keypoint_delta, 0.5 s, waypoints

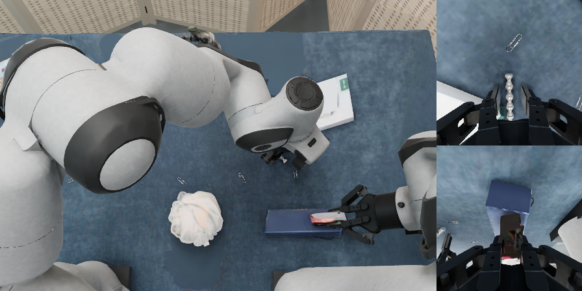R 266 945 159, -71 70 -1, 1 0 -100, 16. L 152 992 332, 0 100 0, -71 -1 -70, 30. Camera 1017, 0 94 33, 100 0 0

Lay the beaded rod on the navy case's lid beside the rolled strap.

R500501500501499486500499516 L500502501505500502498499496
